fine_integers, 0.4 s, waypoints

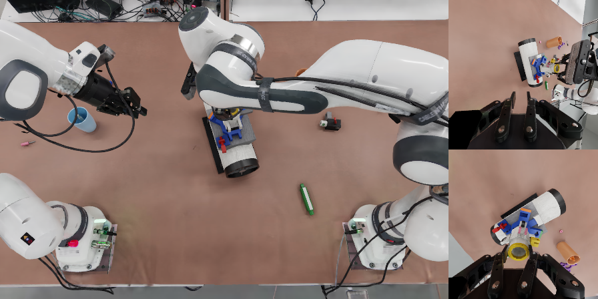R 329 -10 291, -6 -25 -97, 97 -24 0, 48. L 276 256 372, 0 -53 -85, 1 -85 53, 27. Camera -87 14 1038, 35 0 -94, -1 -100 0
32854,-1021,29125,23353,18264,-3034,4770,27577,25557,37230,25819,136,-37,2723

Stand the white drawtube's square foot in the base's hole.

32588,-1421,29078,23340,18248,-3059,720,27583,25553,37218,25817,147,-28,2747
